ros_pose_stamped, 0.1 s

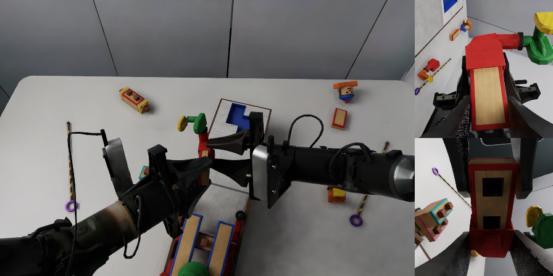R 251 -6 218, 26 94 -21, 42 9 90, 36. L 203 16 237, 64 -74 -20, 40 10 91, 31. Camera -35 5 665, 58 1 -81, 1 -100 0
right_pose: {position: {x: 0.2507, y: -0.0065, z: 0.2181}, orientation: {x: -0.251, y: -0.736, z: -0.628, w: 0.040}}
right_gripper: {position: 0.0363}
left_pose: {position: {x: 0.2027, y: 0.0161, z: 0.2371}, orientation: {x: 0.663, y: 0.400, z: 0.106, w: 0.623}}
left_gripper: {position: 0.0308}

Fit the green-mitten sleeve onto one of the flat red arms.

right_pose: {position: {x: 0.2490, y: -0.0036, z: 0.2144}, orientation: {x: -0.246, y: -0.738, z: -0.627, w: 0.043}}
right_gripper: {position: 0.0226}
left_pose: {position: {x: 0.2028, y: 0.0173, z: 0.2340}, orientation: {x: 0.664, y: 0.405, z: 0.105, w: 0.620}}
left_gripper: {position: 0.0179}
